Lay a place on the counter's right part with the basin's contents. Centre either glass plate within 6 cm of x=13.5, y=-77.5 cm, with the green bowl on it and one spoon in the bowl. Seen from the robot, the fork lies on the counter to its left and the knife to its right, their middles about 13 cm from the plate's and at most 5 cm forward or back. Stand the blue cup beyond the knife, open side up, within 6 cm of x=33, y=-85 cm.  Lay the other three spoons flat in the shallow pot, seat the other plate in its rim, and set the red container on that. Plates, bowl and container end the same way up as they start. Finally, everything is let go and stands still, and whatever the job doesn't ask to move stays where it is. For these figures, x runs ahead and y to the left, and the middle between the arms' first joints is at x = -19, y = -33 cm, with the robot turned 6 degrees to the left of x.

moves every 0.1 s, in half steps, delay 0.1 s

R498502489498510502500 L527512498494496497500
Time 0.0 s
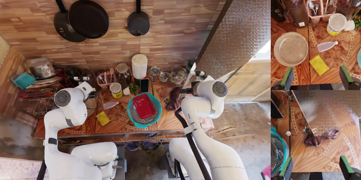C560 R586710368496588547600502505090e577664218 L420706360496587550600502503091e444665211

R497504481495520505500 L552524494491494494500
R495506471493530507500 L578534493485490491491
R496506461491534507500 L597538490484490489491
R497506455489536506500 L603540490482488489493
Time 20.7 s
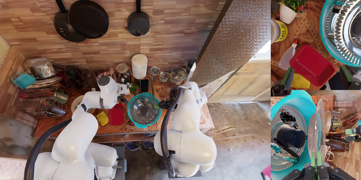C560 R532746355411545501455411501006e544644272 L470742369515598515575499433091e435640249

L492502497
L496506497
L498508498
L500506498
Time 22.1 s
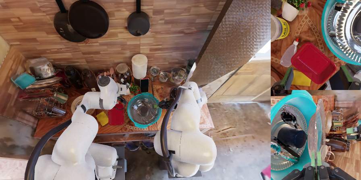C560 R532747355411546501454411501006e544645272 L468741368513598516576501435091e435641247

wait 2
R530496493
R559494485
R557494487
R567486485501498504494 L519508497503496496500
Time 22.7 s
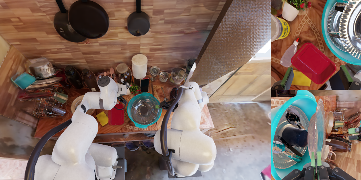C560 R536748354412548501452412501006e544644273 L468742368513598516576501435091e435641247

R572480479501496508494 L537514494507492495500
R581474475499492508494 L552520490509488493500
R564472480498494510494 L547516487507490493500
R566472482498494512494 L559520483510484489500
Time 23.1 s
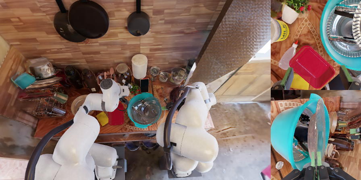C560 R548748352413550501450413500006e547643277 L472744368513597520577503437091e435641247

R570474481498494512494 L572522483514480486500
R581474477498494512494 L584528479519476485500
R564476482500496512494 L568524481514480488500
R568478483500496512494 L568524479514480488500
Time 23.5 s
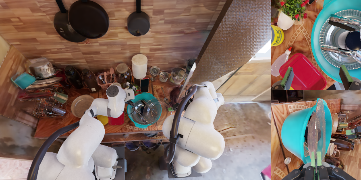C560 R560747349414550500450414499006e553641282 L483747367516595529582504443091e436641246

R572480483498496512494 L570524483514478486500
R582482481498494512494 L582530483517474484500
R565482486498496512494 L567528485512480488500
R569486489500496512494 L569532485512480488500
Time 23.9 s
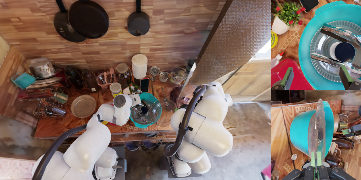C560 R571747347413550499450413499006e561639286 L493751364517590539588504452091e439641246

R573492490500498512494 L573532488512478488500
R583496487498498510494 L581536489514474486500
R568496491498498510494 L562532494510478489500
R572506496498498510494 L549528498508480489500
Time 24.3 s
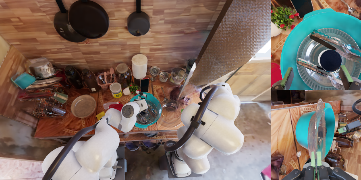C560 R582747345413549499451413499006e572638288 L505754361518586548592503460091e445641247

R576516496499498508494 L540524503508482491500
R586524496499498506494 L544520505508482491500
R569520497501500506494 L536516504505486493500
R569528501501500506494 L525508508503490494500
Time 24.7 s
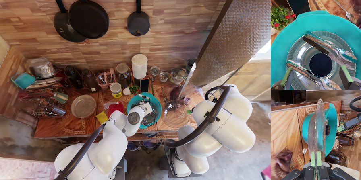C560 R594750345412548500452412500006e583638290 L511758359517583554594502467091e453642247

R569536501501500506494 L515502510501494496500
R577544500 L510498514
R561534502499498506494 L508498511
R562538502499498506494 L508498511
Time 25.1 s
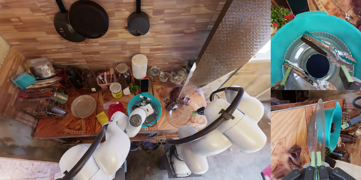C560 R604755345413548501452413500006e595640291 L512759359517582555595502469091e456643247

R566544503499498506494 L509498510
R575550502 L509498510
R559540501 L507500505
R560542504e578538519 L504502503
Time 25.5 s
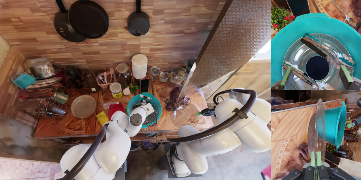C560 R614762345412548502452412500006e607644292 L513759360517581556595501470091e457643248

R564546504497500504494e576542520
R572552504
R556542503
R556546507
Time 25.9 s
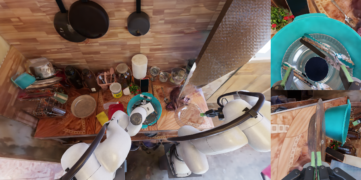C560 R624768345412548503452412501006e618649293 L514759360517582555596500470091e457643249

R557552511
R562562516
R548550514
R546558518
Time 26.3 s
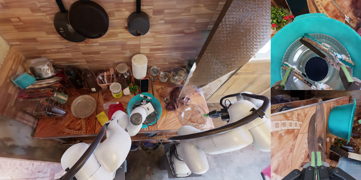C560 R633775346412548504452412500006e627656295 L514759360517582555596500470091e457643249

R543560519
R537554520
R528554517496496499514
R518550511495496495500 Le508506489
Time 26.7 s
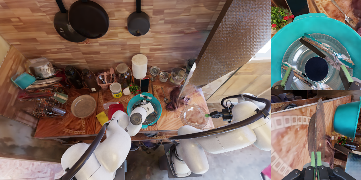C560 R640784348412548504452412500006e635663297 L514759360517582555596500470091e457643249

R509534506495496495500e506518527 Le508506489
R504532501495496493500
R504532501495496491494 L499496504
R502534500495496491493 L497494506
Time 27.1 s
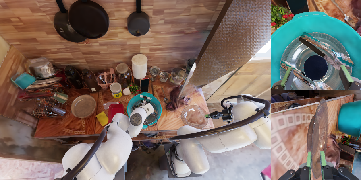C560 R642789349413549504451413501018e638667298 L514759359517582555596499471091e458643248

R500528500497496493495 L497496506
R498528498497496493506
R498528498497494493506
R498528498497494493506
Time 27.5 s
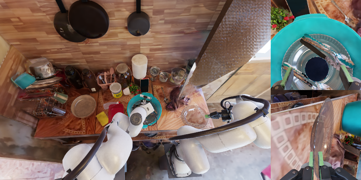C560 R643792350414551505449414501015e638668299 L513759360517582555595500470091e458643248

R499530496497494493500
R499530496497494493500
R497524495497494493500
R495518495497494495500
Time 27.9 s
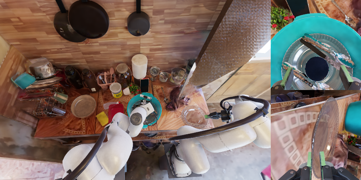C560 R644795350415553505447415501018e639668300 L513759360517582555596500470091e458643247

R495512495497494495500
R495510495497494495500
R495510495497494495500
R495510495497494495500
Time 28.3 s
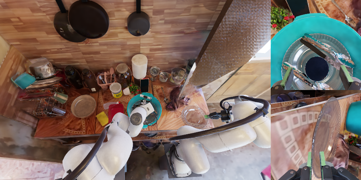C560 R644795350415553505447415502018e639669300 L513759360517582555596500470091e458643247

R493508495496494497500
R492504497
R494502497
R499500496
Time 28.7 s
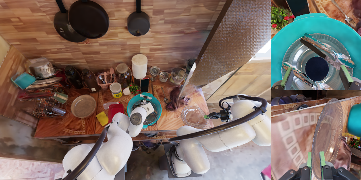C560 R643797350416554501446416501018e638669302 L513759360517582555596500470091e458643247

R501498496
R501498496
hold
hold
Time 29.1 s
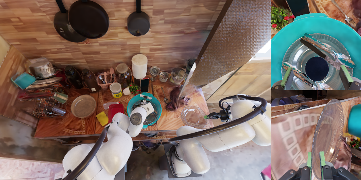C560 R644797349416554501446416502018e638669302 L513759360517582555596500470091e458643247

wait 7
R498496502
R498496502
R498496502
R514482502500500498506 L500524498
R530466501501500496506 L500548498
R540458501501500494510 L502564500
R543456499501500496506 L504568501
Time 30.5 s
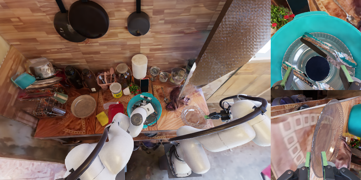C560 R645795349417556502444417501025e638668301 L513762360515582555595502470091e460644249

R538460500 L506560499499500494500
R530470501498498500500 L509546497499500494500
R520482501 L511536496499500492500
R512492502 L513528496499500492500
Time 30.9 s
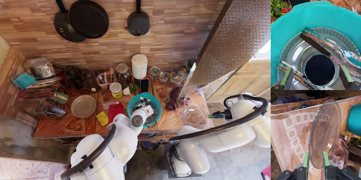C560 R650790349418558503442418500030e636666300 L512770361514582555596503471091e467644257

R508494501 L515524496501502492500
R506496501 L515520496501502492500
R506496503 L515518496501502492500
R506496503 L515516496501502492500
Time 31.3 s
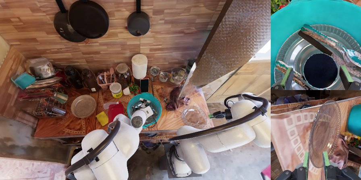C560 R650790349419558502442419500030e636665300 L512775361514582555596503471091e470644261

R508496503 L517512497501502492500
R506500503 L517506497501500492500
R506504503 L519500497499500492500
R502508502 L519496497501502492500
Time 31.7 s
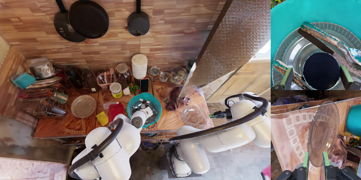C560 R651788349418558501442418500030e636665300 L511777360513583555596504471091e473645263

R502508502 L519494497501502492500
R500506502 L519494497501502492500
R500504502 L519494497501502492500
L514496498501502492500
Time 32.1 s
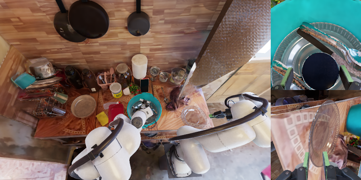C560 R651789349418557501443418501030e637666300 L512777360514582555596503471091e473645263

L509498497
L504500499
hold
L499502496
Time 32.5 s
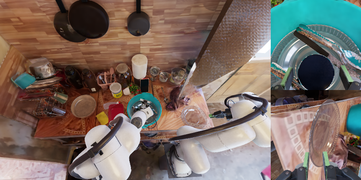C560 R651790350418557501443418501030e637667300 L514776361517582555596500470091e472645265

L496502497
L496502497
L496502499
L496500499
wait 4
